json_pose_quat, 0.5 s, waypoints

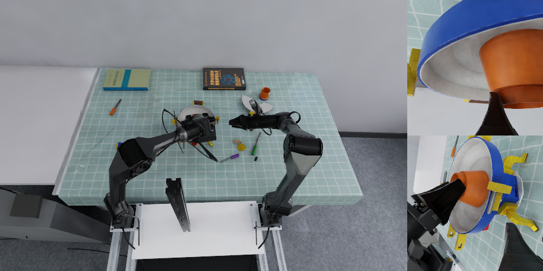R 367 -161 159, 25 85 -47, 20 -52 -83, 27. L 386 9 168, 69 12 -71, -17 99 0, 47. Camera -194 -8 968, 52 -2 -85, -1 -100 2
{"right": {"position": [0.367, -0.161, 0.159], "rotation": [0.488, -0.858, -0.026, -0.158], "gripper": 0.027}, "left": {"position": [0.386, 0.009, 0.168], "rotation": [0.379, -0.079, 0.921, 0.031], "gripper": 0.047}}

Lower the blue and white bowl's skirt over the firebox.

{"right": {"position": [0.367, -0.160, 0.159]}, "left": {"position": [0.386, 0.009, 0.166], "rotation": [0.381, -0.076, 0.921, 0.032], "gripper": 0.058}}
